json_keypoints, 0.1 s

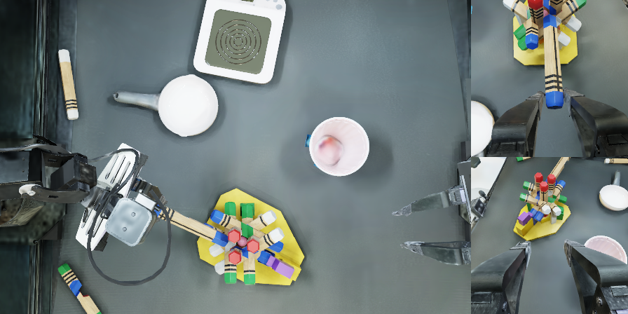R -47 -197 258, -15 83 -53, 98 18 0, 35. L -28 160 162, -26 -53 -81, -90 44 -1, 19. Camera 7 -5 863, 7 6 -100, 0 -100 -6
{"right": {"points": [-29.4, -297.2, 322.1, -74.1, -201.9, 258.3, -20.0, -192.2, 258.5]}, "left": {"points": [2.8, 223.1, 259.0, -45.5, 168.6, 161.7, -10.6, 151.3, 161.9]}}

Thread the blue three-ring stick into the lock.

{"right": {"points": [-29.3, -297.2, 322.0, -74.5, -202.0, 258.2, -19.4, -192.1, 258.4]}, "left": {"points": [-0.4, 217.5, 256.7, -40.1, 158.5, 159.5, -22.2, 149.6, 159.6]}}
